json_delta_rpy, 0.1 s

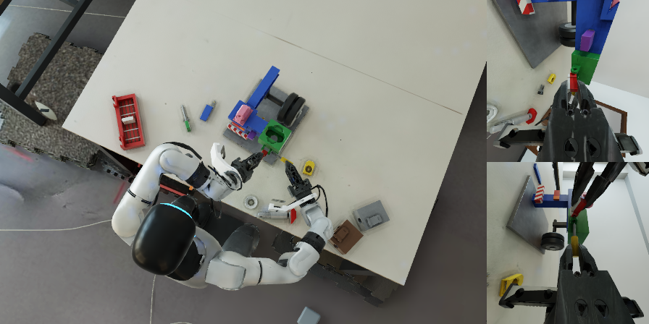R 346 -169 137, 64 77 2, -1 -2 100, 12. L 331 -85 146, 83 -37 -42, 43 -7 90, 16. Camera 27 -169 1398, 21 9 -97, 41 -91 0

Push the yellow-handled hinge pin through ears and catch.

{"right": {"grip": 0.00}, "left": {"position": {"x": 1.7, "y": 0.1, "z": -0.8}, "rotation": {"roll": -0.1, "pitch": 0.2, "yaw": 0.0}, "grip": 0.00}}
